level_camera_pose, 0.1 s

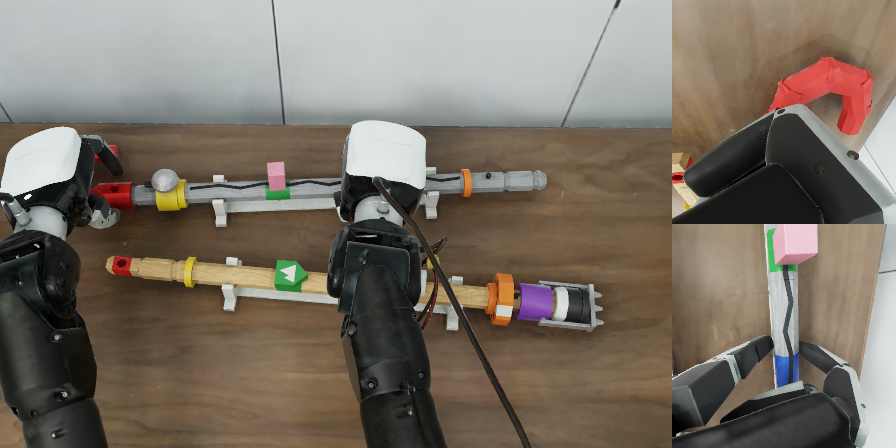R 13 816 464, -15 98 15, 0 -15 99, 22, tips -1 136 179, -6 175 176, -16 123 109, -30 128 112, -51 130 118. L -252 804 455, 41 90 15, -3 -15 99, 41, tips 49 131 169, 46 190 164, 39 129 100, 54 130 101, 76 130 103. Camera 844, 0 89 46, 100 0 0
R503704366485598515500485599022t500500500i500500500m500500500r500500500l500500500 L437701364541590515497485599041t500500500i500500500m500500500r500500500l500500500

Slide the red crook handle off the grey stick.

R503704366485598515500485599000t500499500i500499500 L437702364540590515496485599000t498505499i499494499
